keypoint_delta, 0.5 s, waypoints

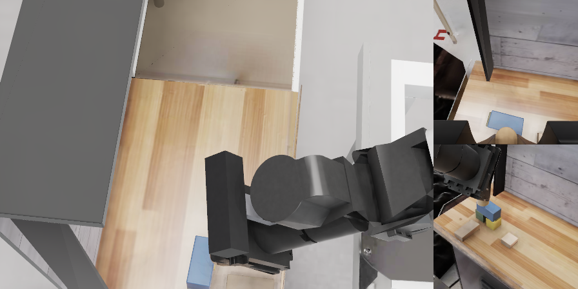R 12 726 187, -75 66 -3, -5 0 100, 24. Camera 831, 0 92 40, 100 0 0

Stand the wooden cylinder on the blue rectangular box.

R492506499495495510496496490
